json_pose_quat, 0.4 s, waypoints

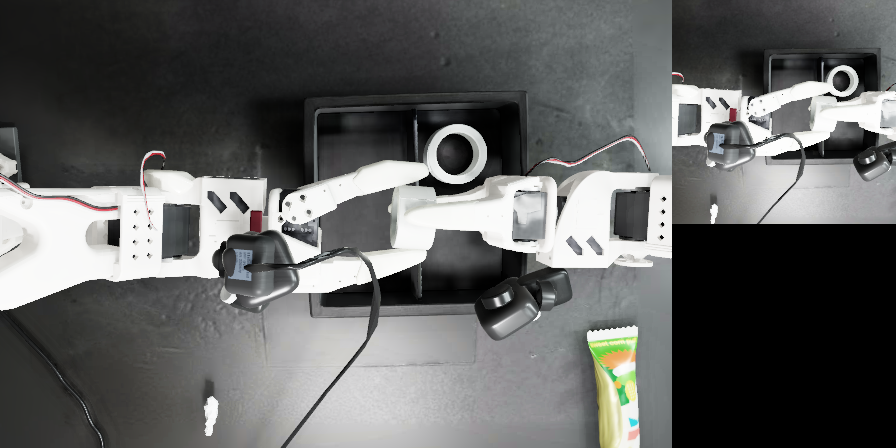R 3 0 114, 1 100 3, -2 3 -100, 41. L -5 5 118, -5 -100 -2, -100 5 -1, 41. Camera 36 62 522, -10 -3 -99, 1 -100 3
{"right": {"position": [0.003, 0.000, 0.114], "rotation": [0.716, -0.698, 0.010, 0.004], "gripper": 0.041}, "left": {"position": [-0.005, 0.005, 0.118], "rotation": [0.505, 0.492, -0.518, 0.485], "gripper": 0.041}}

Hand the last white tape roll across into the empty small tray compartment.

{"right": {"position": [-0.002, -0.002, 0.112], "rotation": [0.712, -0.702, 0.010, 0.004], "gripper": 0.022}, "left": {"position": [-0.001, 0.004, 0.121], "rotation": [0.507, 0.489, -0.516, 0.487], "gripper": 0.022}}
